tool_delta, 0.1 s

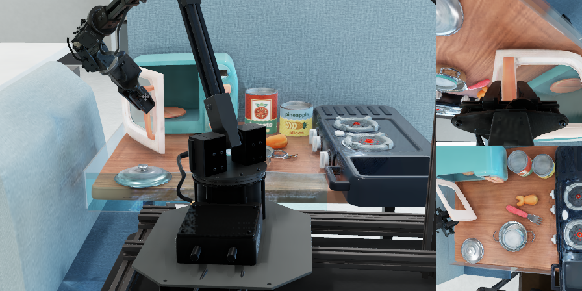R -136 287 1195, 54 76 35, -54 -1 84, 20. Camera 385, 0 29 96, 100 0 0

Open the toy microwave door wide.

R527513479508501510498
